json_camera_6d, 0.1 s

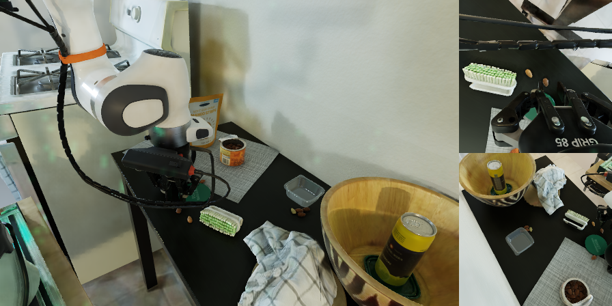R -132 112 659, -5 85 52, -96 -19 21, 34. Camera 502, 5 -84 -54
{"arm": {"position": [-0.132, 0.112, 0.659], "rotation": [-0.279, 0.493, -0.824, -0.959, -0.187, 0.213], "gripper": 0.034}}

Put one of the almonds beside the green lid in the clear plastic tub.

{"arm": {"position": [-0.129, 0.111, 0.660], "rotation": [-0.272, 0.506, -0.819, -0.962, -0.179, 0.208], "gripper": 0.033}}
